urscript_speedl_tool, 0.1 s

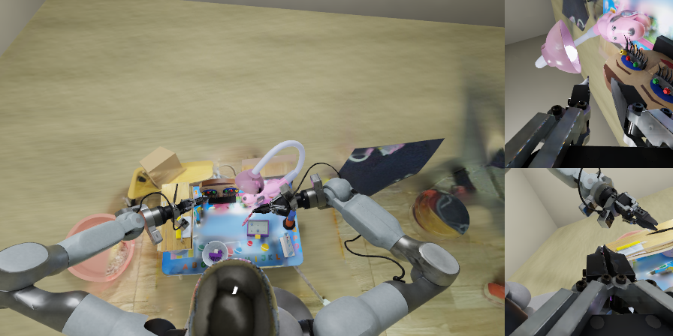R -6 965 343, -97 10 -20, -14 40 90, 3. L -199 1058 425, 79 38 49, -46 89 5, 22. Camera 1288, -1 88 47, 100 1 0

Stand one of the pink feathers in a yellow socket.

speedl(in_tool([0.000, 0.000, 0.000, 0.00, 0.00, 0.00]), a=5) # right
rq_move(255) # right
speedl(in_tool([0.048, -0.240, 0.142, 1.01, 0.25, 1.27]), a=5) # left
rq_move(194) # left
